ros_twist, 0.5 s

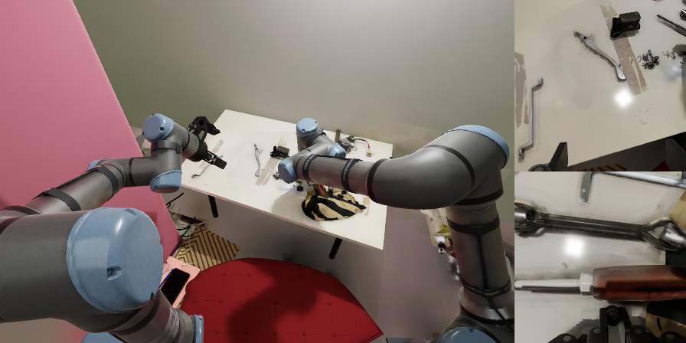R 652 -145 19, 5 -16 -99, -97 -26 0, 14. L 572 221 223, 45 -32 -84, -57 -82 0, 87. Camera -103 42 911, 67 3 -74, 3 -100 -2

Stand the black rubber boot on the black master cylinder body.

right_twist: {linear: {x: 0.039, y: 0.027, z: 0.132}, angular: {x: 0.01, y: 0.01, z: 0.56}}
right_gripper: {position: 0.000}
left_twist: {linear: {x: 0.000, y: 0.000, z: 0.000}, angular: {x: 0.00, y: 0.00, z: 0.00}}
left_gripper: {position: 0.088}
